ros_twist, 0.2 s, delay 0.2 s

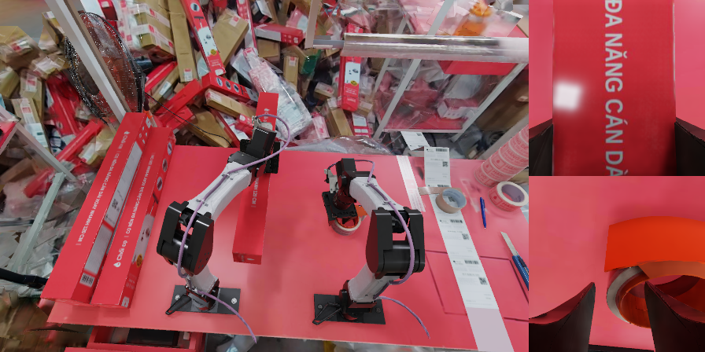R 276 -199 40, 10 4 -99, 21 -98 -2, 47. L 419 79 165, 74 -3 -67, -4 -100 0, 75. Camera -127 41 913, 55 2 -83, 6 -100 1

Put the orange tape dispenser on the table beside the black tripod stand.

right_twist: {linear: {x: 0.006, y: 0.000, z: 0.069}, angular: {x: 0.00, y: -0.02, z: 0.00}}
right_gripper: {position: 0.046}
left_twist: {linear: {x: -0.096, y: -0.045, z: -0.014}, angular: {x: -0.02, y: -0.01, z: -0.03}}
left_gripper: {position: 0.065}
